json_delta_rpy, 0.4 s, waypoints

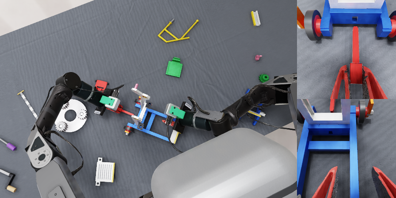R 309 -63 56, 52 49 -70, 68 -73 0, 42. L 428 104 27, -52 -48 -71, -67 74 0, 14. Camera 217 68 923, 21 -10 -97, -44 -90 0

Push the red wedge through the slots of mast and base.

{"right": {"position": {"x": 0.1, "y": -0.1, "z": -0.1}}, "left": {"position": {"x": -2.3, "y": -3.5, "z": -0.3}, "rotation": {"roll": 0.3, "pitch": -0.1, "yaw": 0.5}, "grip": 0.00}}
